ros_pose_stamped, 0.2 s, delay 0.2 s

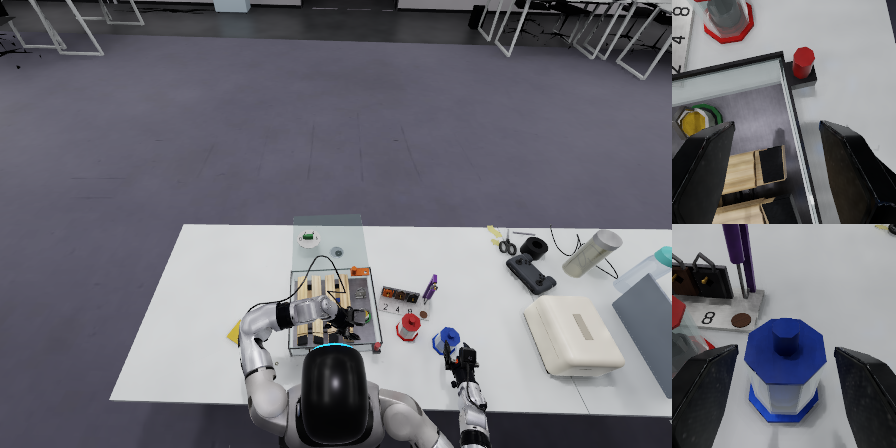R 186 -372 115, 92 -15 -35, -16 -99 0, 49. L 223 -80 152, -7 -62 -78, -99 17 -4, 45. Camera -108 13 1027, 65 -3 -76, -3 -100 2
right_pose: {position: {x: 0.1855, y: -0.3718, z: 0.1148}, orientation: {x: 0.818, y: -0.068, z: 0.569, w: 0.045}}
right_gripper: {position: 0.0493}
left_pose: {position: {x: 0.2228, y: -0.0802, z: 0.1523}, orientation: {x: 0.603, y: -0.725, z: 0.229, w: 0.241}}
left_gripper: {position: 0.0449}

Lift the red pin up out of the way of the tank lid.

right_pose: {position: {x: 0.1856, y: -0.3717, z: 0.1148}, orientation: {x: 0.818, y: -0.067, z: 0.569, w: 0.045}}
right_gripper: {position: 0.0503}
left_pose: {position: {x: 0.2101, y: -0.1006, z: 0.1454}, orientation: {x: 0.592, y: -0.752, z: 0.188, w: 0.221}}
left_gripper: {position: 0.0454}
